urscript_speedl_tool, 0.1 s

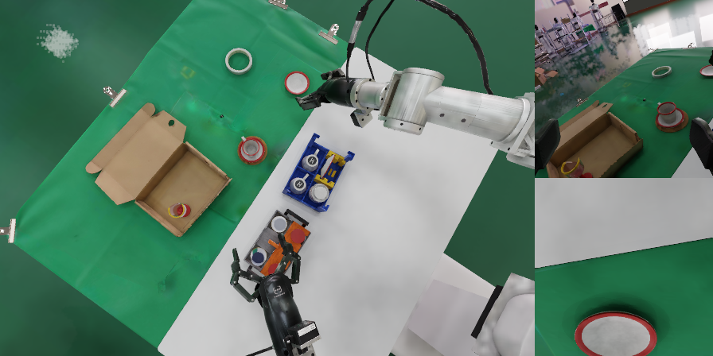R 132 797 411, -43 77 47, -73 1 -68, 105. L -23 620 -41, -33 15 93, 89 37 26, 106. Camera 886, 0 99 15, 100 0 0

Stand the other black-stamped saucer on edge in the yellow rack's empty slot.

speedl(in_tool([-0.003, -0.029, 0.000, 0.03, -0.04, 0.09]), a=5) # right
rq_move(30) # right
speedl(in_tool([0.000, 0.000, 0.000, 0.00, 0.00, 0.00]), a=5) # left
rq_move(26) # left
